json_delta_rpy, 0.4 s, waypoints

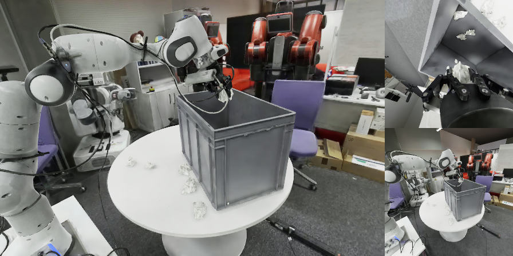R 737 -282 508, 44 -17 -88, -3 98 -20, 46. Camera 57 -757 742, 64 65 -41, 68 -73 -7

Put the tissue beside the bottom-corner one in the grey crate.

{"arm": {"position": {"x": 0.5, "y": -0.3, "z": 0.0}, "rotation": {"roll": -0.1, "pitch": 0.0, "yaw": 0.2}, "grip": 0.16}}
